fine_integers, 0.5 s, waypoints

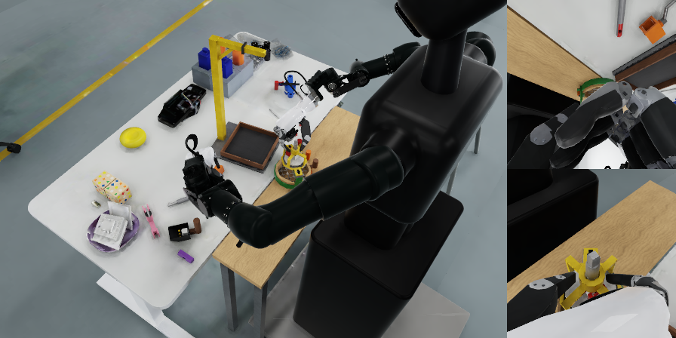R 319 6 126, -61 51 -61, 63 78 2, 32, tips -15 118 192, -16 176 201, -26 128 150, -48 134 143, -69 139 137. L 421 242 163, -31 -58 -75, 85 -52 6, 27, tips 57 132 192, 60 181 201, 60 135 146, 80 139 136, 101 145 128. Camera -145 775 1143, 40 -48 -78, -77 -64 0
31852,559,12576,-7470,-21247,-3895,3170,-1465,11783,19210,-1582,17602,20053,-2630,12755,14972,-4773,13387,14346,-6882,13925,13731,42055,24234,16253,23018,12559,-8222,2663,5742,13162,19168,6013,18103,20102,5975,13537,14610,7971,13928,13622,10060,14465,12829

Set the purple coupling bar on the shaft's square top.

31863,565,12588,-7470,-21243,-3901,3740,-1465,11865,19197,-1589,17536,20048,-2630,12755,14971,-4773,13387,14346,-6882,13925,13731,41504,33208,15845,22916,15890,-6539,4968,5754,12365,19305,5974,18875,20167,5975,13537,14610,7971,13928,13622,10060,14465,12829
